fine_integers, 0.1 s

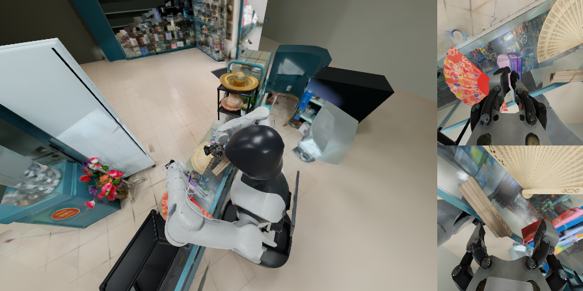R 347 -237 105, 11 12 -99, 65 -76 -2, 109. L 481 55 138, 22 -21 -95, -40 -91 11, 0. Camera 84 307 1041, 25 -54 -80, -91 -41 -1
34693,-23722,10451,-28710,-10668,-2239,10891,48146,5505,13835,28950,-5807,3923,0

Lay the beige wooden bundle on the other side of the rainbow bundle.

33308,-22833,10779,-28112,-12169,-2331,10994,49818,8215,15004,28976,-6885,4547,0
